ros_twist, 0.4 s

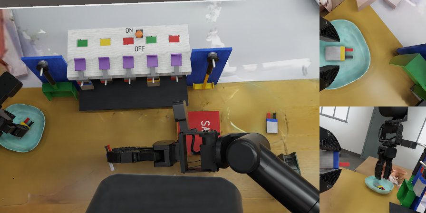R 233 112 183, 3 98 -21, 31 -21 -93, 33. L 355 414 63, 12 -10 -99, -65 -76 0, 45. Camera 96 1 1104, 27 -1 -96, -4 -100 0

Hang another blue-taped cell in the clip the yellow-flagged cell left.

right_twist: {linear: {x: 0.066, y: -0.143, z: 0.102}, angular: {x: 0.55, y: -0.11, z: -0.35}}
right_gripper: {position: 0.000}
left_twist: {linear: {x: 0.000, y: 0.000, z: 0.000}, angular: {x: 0.00, y: 0.00, z: 0.00}}
left_gripper: {position: 0.046}
